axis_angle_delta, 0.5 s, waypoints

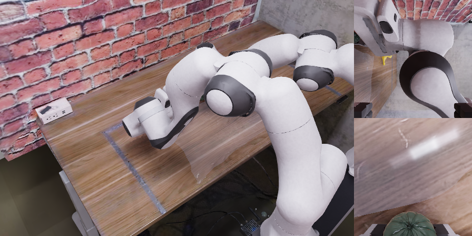R 678 26 18, 0 -1 -100, 45 90 -1, 42. L 561 203 201, -1 -100 0, 0 0 100, 78. Camera -137 799 1046, 54 -42 -73, -61 -79 0

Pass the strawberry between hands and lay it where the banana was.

right position: 0.0 0.0 2.0; rotation: 0.60 0.69 -0.40 0.7; gripper: 1.2
left position: 0.0 0.0 0.0; rotation: -0.07 -1.00 0.00 1.8
